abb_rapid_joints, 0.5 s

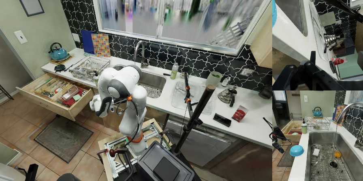R joints 33 -8 1 -159 -52 78 -94, 264 -98 353, -6 -99 -9, -33 -7 94, 70. Camera -439 200 1169, 65 -32 -69, -44 -90 1
MoveAbsJ [33.1,-8.1,1.3,-158.7,-52.2,78.1,-93.9], vmax, fine, tool0;
g_MoveTo 70.0;

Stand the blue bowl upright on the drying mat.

MoveAbsJ [38.9,12.7,7.5,-153.8,-65.8,83.4,-100.6], vmax, fine, tool0;
g_MoveTo 69.5;
